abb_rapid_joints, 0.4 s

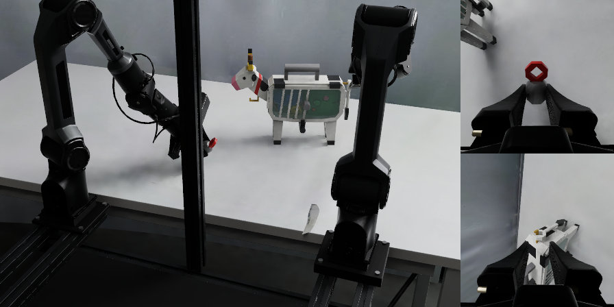R joints 2 98 -66 49 32 31, 449 -239 189, 63 36 -69, -68 -18 -71, 31. L joints -26 92 -27 54 -15 5, 260 87 51, 32 -55 -77, -93 -1 -38, 28. Camera -943 -322 740, 84 24 -49, 27 -96 0
T_ROB_R: MoveAbsJ [2.5,98.3,-66.5,48.8,32.5,30.7], vmax, fine, tool0;
T_ROB_R: g_MoveTo 30.8;
T_ROB_L: MoveAbsJ [-25.9,92.0,-27.5,53.7,-15.3,5.0], vmax, fine, tool0;
T_ROB_L: g_MoveTo 27.8;

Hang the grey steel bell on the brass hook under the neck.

T_ROB_R: g_MoveTo 30.0;
T_ROB_L: MoveAbsJ [-18.6,101.8,-37.5,59.5,-31.3,-5.3], vmax, fine, tool0;
T_ROB_L: g_MoveTo 0.0;
